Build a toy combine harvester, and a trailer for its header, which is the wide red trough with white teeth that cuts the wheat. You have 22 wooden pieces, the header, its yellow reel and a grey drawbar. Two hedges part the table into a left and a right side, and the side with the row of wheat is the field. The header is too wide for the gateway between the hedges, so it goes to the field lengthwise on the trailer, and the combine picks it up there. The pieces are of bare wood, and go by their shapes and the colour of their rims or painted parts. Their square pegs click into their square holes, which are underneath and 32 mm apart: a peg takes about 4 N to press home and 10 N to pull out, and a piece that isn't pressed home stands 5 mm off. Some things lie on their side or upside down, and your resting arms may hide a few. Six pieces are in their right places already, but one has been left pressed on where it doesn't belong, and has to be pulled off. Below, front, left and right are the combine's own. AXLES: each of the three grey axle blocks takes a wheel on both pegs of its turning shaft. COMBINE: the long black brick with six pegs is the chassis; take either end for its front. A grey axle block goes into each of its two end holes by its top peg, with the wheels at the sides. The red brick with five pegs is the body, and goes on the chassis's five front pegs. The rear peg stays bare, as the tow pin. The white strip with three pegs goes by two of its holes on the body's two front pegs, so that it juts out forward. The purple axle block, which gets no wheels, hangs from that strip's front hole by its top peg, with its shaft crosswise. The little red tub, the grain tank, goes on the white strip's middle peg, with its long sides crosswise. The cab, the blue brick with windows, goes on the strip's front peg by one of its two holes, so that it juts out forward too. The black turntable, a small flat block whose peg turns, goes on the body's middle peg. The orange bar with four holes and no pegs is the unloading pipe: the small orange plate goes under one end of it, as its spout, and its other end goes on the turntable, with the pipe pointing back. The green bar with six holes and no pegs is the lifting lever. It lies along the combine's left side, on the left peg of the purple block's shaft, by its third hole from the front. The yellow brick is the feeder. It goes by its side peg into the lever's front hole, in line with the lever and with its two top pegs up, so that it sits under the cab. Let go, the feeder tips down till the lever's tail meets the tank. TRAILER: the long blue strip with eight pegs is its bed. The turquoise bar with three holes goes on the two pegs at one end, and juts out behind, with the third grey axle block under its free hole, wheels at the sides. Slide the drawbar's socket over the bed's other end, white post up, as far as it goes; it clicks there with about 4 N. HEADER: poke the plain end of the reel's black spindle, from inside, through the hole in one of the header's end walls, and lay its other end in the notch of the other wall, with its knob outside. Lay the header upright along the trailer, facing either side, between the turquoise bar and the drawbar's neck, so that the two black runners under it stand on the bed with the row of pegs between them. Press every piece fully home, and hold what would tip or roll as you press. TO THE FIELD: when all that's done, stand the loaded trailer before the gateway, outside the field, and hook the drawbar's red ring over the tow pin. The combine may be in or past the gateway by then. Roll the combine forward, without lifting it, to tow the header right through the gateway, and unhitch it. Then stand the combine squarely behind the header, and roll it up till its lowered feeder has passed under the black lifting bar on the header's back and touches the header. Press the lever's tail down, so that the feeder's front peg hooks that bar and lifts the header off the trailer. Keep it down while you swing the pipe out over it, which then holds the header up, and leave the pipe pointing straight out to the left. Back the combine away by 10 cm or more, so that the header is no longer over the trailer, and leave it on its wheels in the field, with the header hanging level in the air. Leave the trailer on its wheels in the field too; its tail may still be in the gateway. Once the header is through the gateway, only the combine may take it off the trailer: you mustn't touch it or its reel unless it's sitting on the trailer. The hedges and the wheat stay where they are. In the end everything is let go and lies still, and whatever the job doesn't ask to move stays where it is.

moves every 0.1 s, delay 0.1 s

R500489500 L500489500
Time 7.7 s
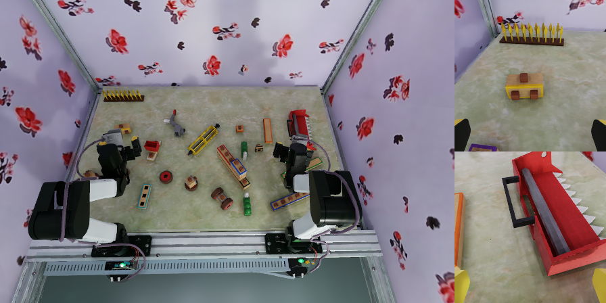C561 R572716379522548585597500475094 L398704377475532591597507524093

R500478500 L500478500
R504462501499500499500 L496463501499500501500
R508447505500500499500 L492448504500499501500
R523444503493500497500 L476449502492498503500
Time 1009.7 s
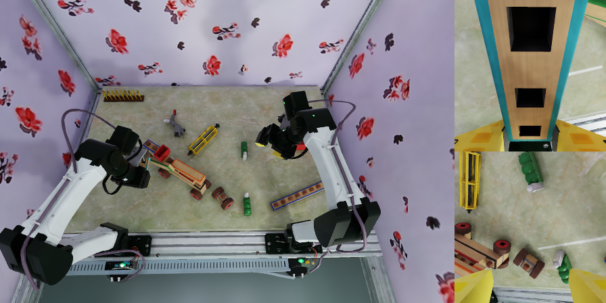C561 R534673352461590518584543466057 L429690327511599509598491482031

R465477495485508523500 L518453504522515490490
R463475494483509524500 L520450505525516489490
R464473493482509524500 L521453506525517489490
R464473493481508524500 L523454508525517489490
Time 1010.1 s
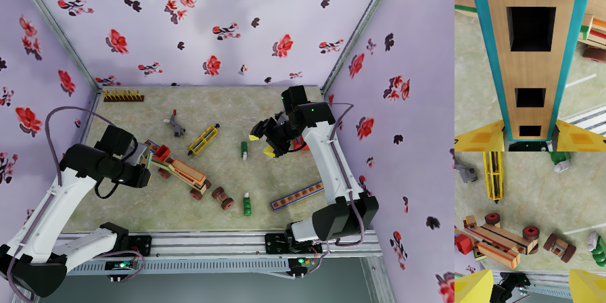C561 R526668352446583513571553454057 L434680326520595522594487469031

R464473492479508524500 L525454512527518488490
R465472492478507524500 L528452516529518487490
R466472491477506523500 L530451517531518486490
R467471491477506523500 L532448519532518486490
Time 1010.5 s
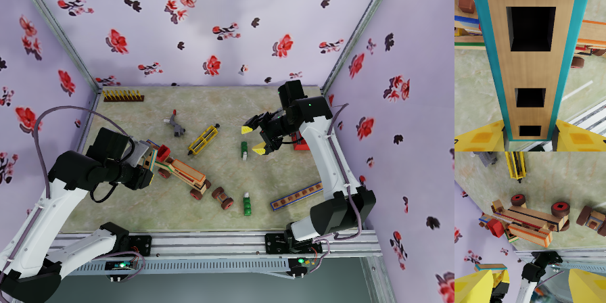C561 R517661352431572507555558439057 L439673326532589533587486453031

R467472490476505522500 L534447520532518486490
R468473490475504521500 L534447520533518485490
R469479490476503519500 L536446520533518485490
R470485490477502517500 L536444519534518484490
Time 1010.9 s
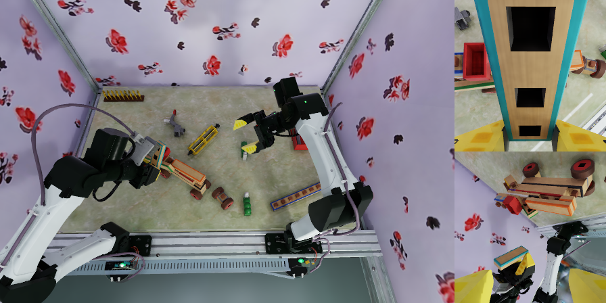C561 R509655350420560498541551424057 L447665329545578543577489438031

R477489493484501513500 L538447518534518485490
R484494496489500509500 L538449518533517485490
R491496499494500507500 L539451517533517485490
R493497499496499506500 L539449517534516484490
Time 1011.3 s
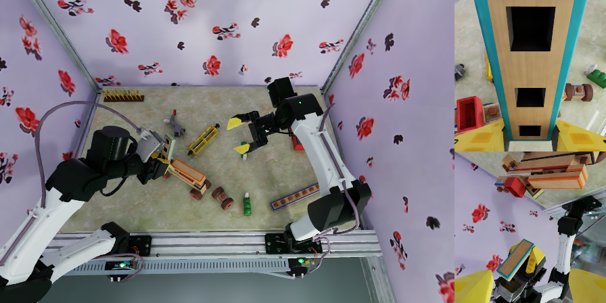C561 R504652348415552493534543416057 L458657334561562549564497424031

R493498498497498505500 L540450517534516484490
R494497498498498505500 L542450516535516483490
R494497498498498504500 L543452516535515483490
R494498498498498504500 L544455516535515482490
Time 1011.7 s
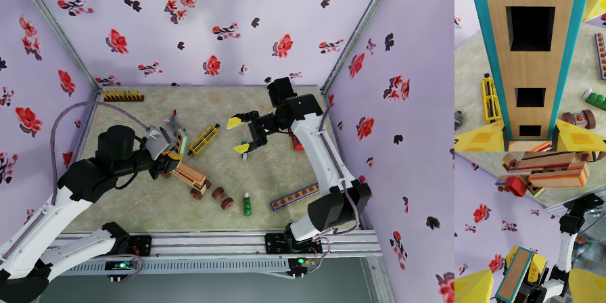C561 R504652348415552493533542416057 L467653337572547551554507416031

R494498498499498504500 L545459516536514482490
R494497498499497504500 L545462515536513481490
R494498498499497504500 L543470513536512480490
R494498498499497504500 L540475512535511480490
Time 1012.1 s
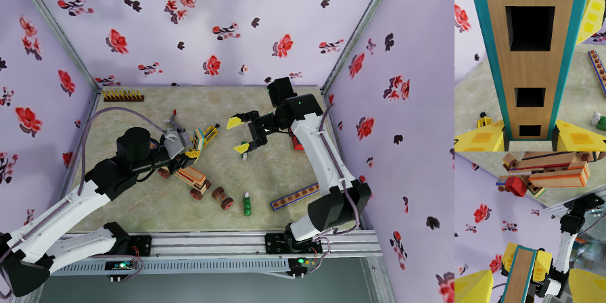C561 R504652348415552493533542416057 L480656342582531548544519412031

R494498497499497504500 L529471508531508481490
R494498497499497504500 L522474505528506482490
R494498498499497504500 L516474502526505483490
R494498498499497504500 L514482501523504484490
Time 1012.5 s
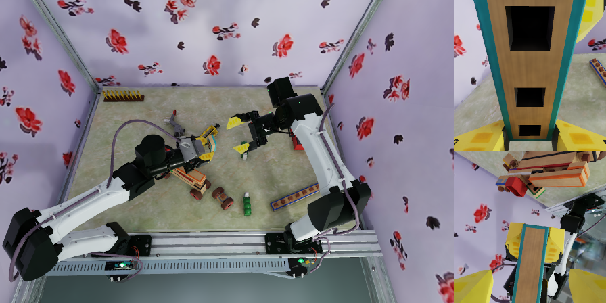C561 R504652348415552493533542416057 L489663345588517545539529413031

R494498497499497504500 L511482501520504487490
R494498498499497504500 L508479500519503487490
R494498497499497504500 L505474499518502488490
R494498498499497504500 L503476498516502489490
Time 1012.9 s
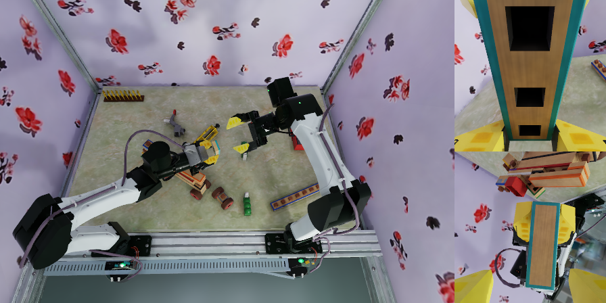C561 R504652348415552493533542416057 L493669346589511543538533414031

R494498497499497504500 L502478497514501490490
R494498497499497504500 L502479497513501491490
R494498498499497504500 L502480498512501492490
R494498497499497504500 L502480499512501492490
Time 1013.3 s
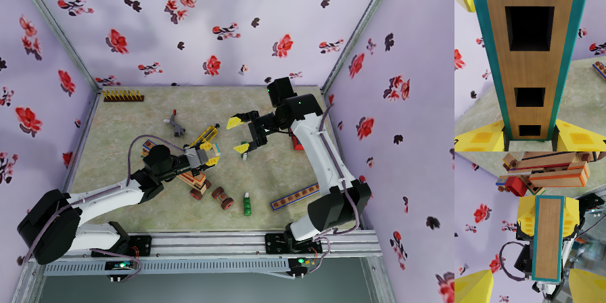C561 R504652348415552493533542416057 L493671346590507543538535414031

R494498498499497504500 L502481499512501492490
R494498498499497504500 L501481498511501492490
R494498498499497504500 L501478497511501493490
R494498498499497504500 L500474497511501493490
